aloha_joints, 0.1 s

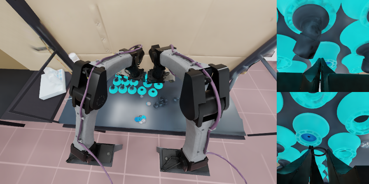R joints 19 126 102 -61 0 109, 421 -51 58, 9 4 -100, -100 0 -9, 22. L joints -23 133 108 -54 6 -103, 439 -12 37, 12 -16 -98, 97 -17 15, 0. Camera 66 -19 587, 46 6 -89, 7 -100 -3
[-0.399, 2.320, 1.881, -0.948, 0.103, -1.798, 0.00, 0.324, 2.193, 1.776, -1.059, -0.006, 1.898, 0.25]

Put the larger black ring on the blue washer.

[-0.399, 2.333, 1.899, -0.968, 0.098, -1.796, 0.00, 0.303, 2.250, 1.844, -1.056, -0.033, 1.864, 0.19]
